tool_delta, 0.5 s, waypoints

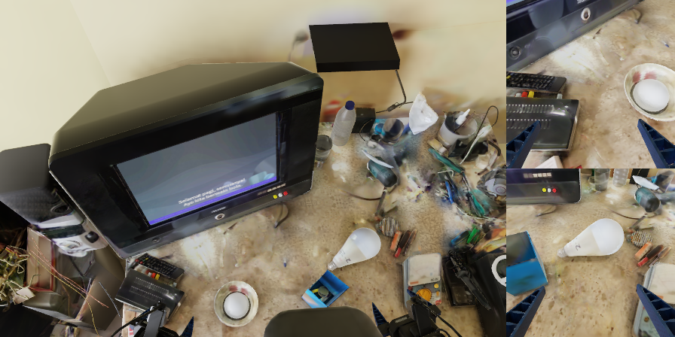R 364 1104 213, -25 56 79, 95 -3 32, 101. L -228 1130 182, 28 61 74, 94 -2 -34, 101. Camera 1270, -1 87 49, 100 1 0

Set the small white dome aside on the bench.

L506613578456470537500
